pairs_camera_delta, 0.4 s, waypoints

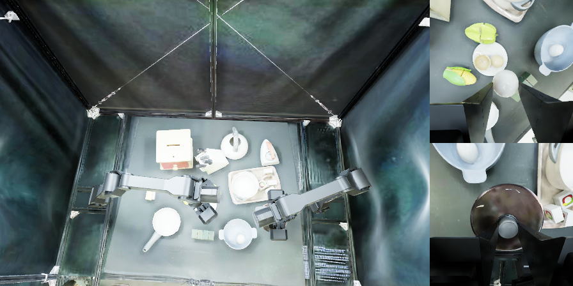R 233 294 1192, 0 37 93, 1 -93 37, 24. L -57 243 1179, 16 41 90, 61 67 -42, 33. Camera 1329, 0 -38 -92

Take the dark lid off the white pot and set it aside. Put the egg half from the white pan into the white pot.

R: position x=+27 y=+50 z=+15 rotation rx=-0.6 ry=+0.6 rz=+0.3 grip=-7 | L: position x=+57 y=-22 z=+5 rotation rx=+3.8 ry=+10.6 rz=+5.0 grip=-3
